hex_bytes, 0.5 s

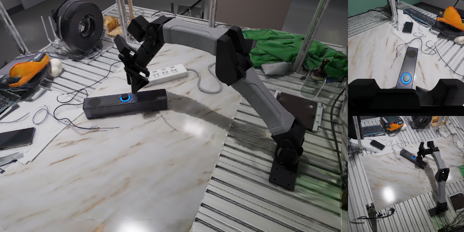R -165 542 659, -67 68 -30, -39 1 92, 55. Camera 645, -2 73 68, 100 2 0

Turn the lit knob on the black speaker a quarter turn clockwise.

7E98208DA8008008003D3
